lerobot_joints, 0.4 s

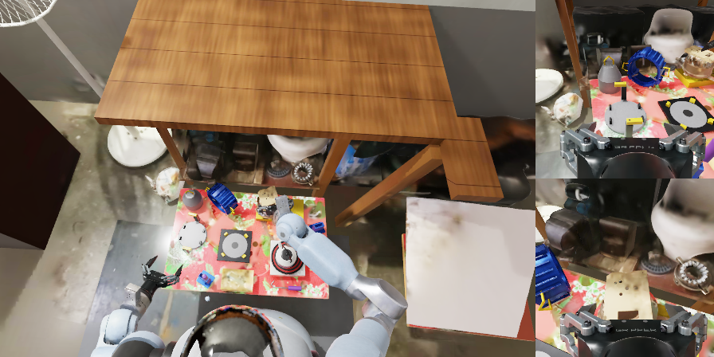R joints -26 61 -29 91 71 -38 40, 576 -44 143, 61 22 -76, 33 -94 0, 103. L joints 111 -68 -50 -115 -21 10 21, 307 326 156, 80 -21 -56, -25 -97 2, 103. Camera 75 -31 1362, 45 1 -89, 6 -100 2
{"right_j1.pos": -26.4, "right_j2.pos": 61.0, "right_j3.pos": -28.7, "right_j4.pos": 91.5, "right_j5.pos": 71.1, "right_j6.pos": -38.1, "right_j7.pos": 39.9, "right_grip.pos": 100, "left_j1.pos": 111.3, "left_j2.pos": -67.6, "left_j3.pos": -50.1, "left_j4.pos": -115.4, "left_j5.pos": -21.0, "left_j6.pos": 10.1, "left_j7.pos": 20.8, "left_grip.pos": 100}

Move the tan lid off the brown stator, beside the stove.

{"right_j1.pos": -24.7, "right_j2.pos": 63.4, "right_j3.pos": -30.6, "right_j4.pos": 85.8, "right_j5.pos": 69.1, "right_j6.pos": -36.8, "right_j7.pos": 36.7, "right_grip.pos": 100, "left_j1.pos": 111.3, "left_j2.pos": -67.6, "left_j3.pos": -50.1, "left_j4.pos": -115.4, "left_j5.pos": -21.0, "left_j6.pos": 10.1, "left_j7.pos": 20.8, "left_grip.pos": 100}
